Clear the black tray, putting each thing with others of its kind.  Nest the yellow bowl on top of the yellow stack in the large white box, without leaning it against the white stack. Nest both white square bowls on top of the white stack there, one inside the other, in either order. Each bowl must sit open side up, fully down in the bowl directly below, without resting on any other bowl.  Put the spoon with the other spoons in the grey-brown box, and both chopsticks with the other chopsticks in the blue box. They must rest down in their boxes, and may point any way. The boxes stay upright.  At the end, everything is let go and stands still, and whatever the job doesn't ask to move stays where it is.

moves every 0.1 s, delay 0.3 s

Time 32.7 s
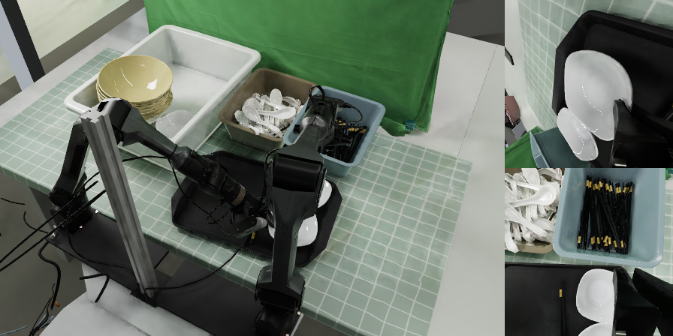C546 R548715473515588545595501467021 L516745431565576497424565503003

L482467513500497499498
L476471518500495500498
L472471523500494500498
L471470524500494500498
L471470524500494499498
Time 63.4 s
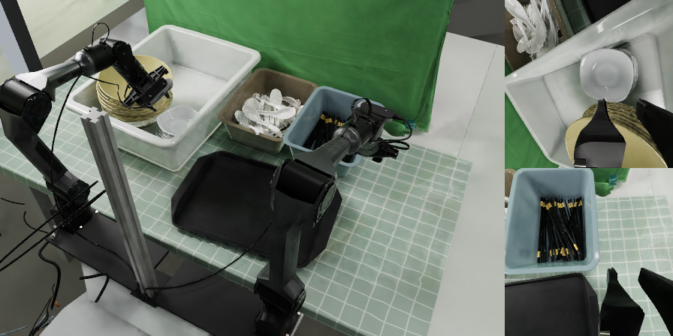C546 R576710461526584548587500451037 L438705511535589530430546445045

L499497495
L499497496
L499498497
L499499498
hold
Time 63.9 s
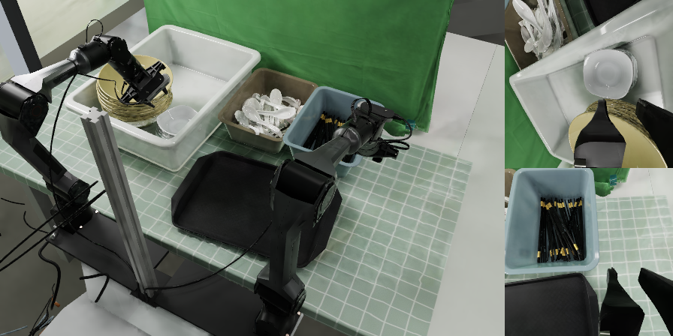C546 R576710461526584548587500451037 L438704510535589530431546444045

hold
hold
hold
hold
hold
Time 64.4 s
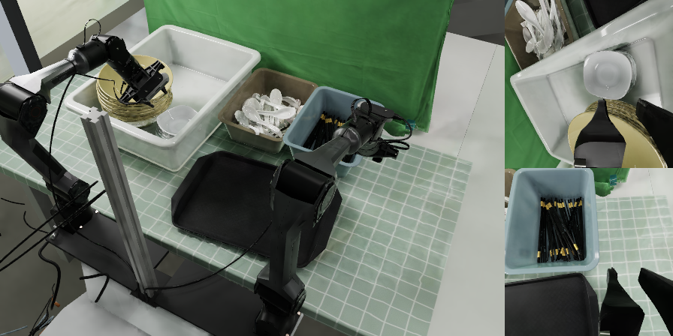C546 R576710461526584548587500451037 L438704510536589529432547444045

hold
hold
hold
hold
hold
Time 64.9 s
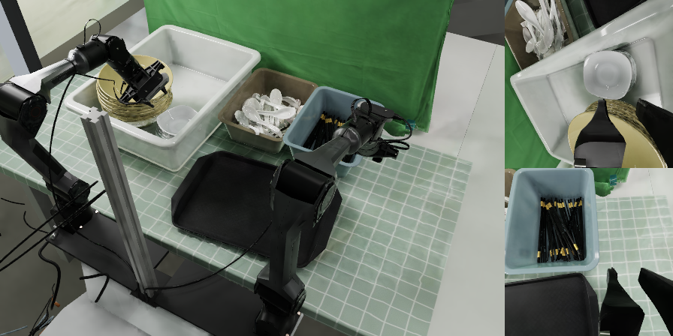C546 R576710461526584548587500451037 L438704510536589529432547444045

hold
hold
hold
hold
hold
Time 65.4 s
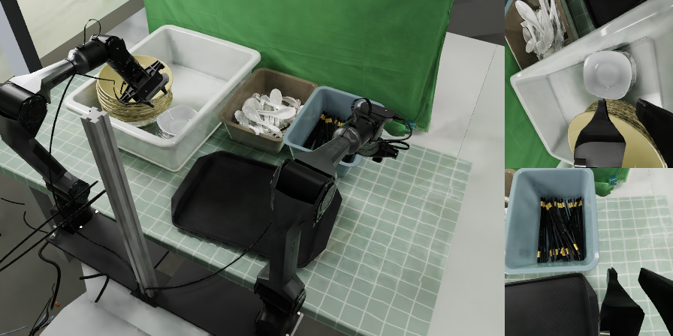C546 R576710461526584548587500451037 L438704510536589529432547444045

done
